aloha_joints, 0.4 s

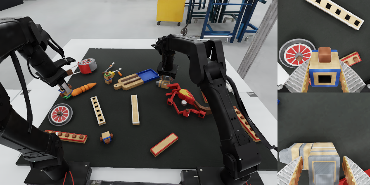R joints 22 145 132 -66 10 39, 509 -128 64, 22 -10 -97, -34 -94 2, 47. L joints 13 74 69 -74 11 47, 242 311 202, 21 -14 -97, -56 -83 0, 31. Camera -195 -3 566, 75 4 -66, 4 -100 -1
[0.232, 1.292, 1.201, -1.290, 0.196, 0.812, 0.34, 0.380, 2.537, 2.309, -1.158, 0.172, 0.684, 0.52]

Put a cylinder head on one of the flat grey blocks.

[-0.121, 1.290, 1.120, -1.189, 0.037, 0.366, 0.00, 0.383, 2.530, 2.361, -1.225, 0.170, 0.688, 0.52]
